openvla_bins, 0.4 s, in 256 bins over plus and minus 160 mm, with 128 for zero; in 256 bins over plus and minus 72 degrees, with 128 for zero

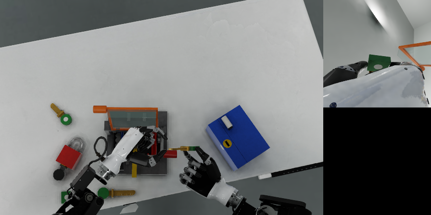R 79 111 1085, -36 -89 -28, -68 4 74, 35, tips -18 113 202, -19 173 220, -32 110 174, -53 115 167, -72 125 156. L 8 99 1059, 100 5 -5, 5 -100 7, 25, tips 30 115 189, 33 176 200, 39 126 148, 60 131 142, 81 134 135. Camera 1276, 0 -25 -97

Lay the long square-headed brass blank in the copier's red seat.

96 155 148 91 106 127 0 128 128 128 128 128 128 128 128 128 128 128 128 128 128 128 86 117 102 127 126 130 94 128 128 128 128 128 128 128 128 128 128 128 128 128 128 128
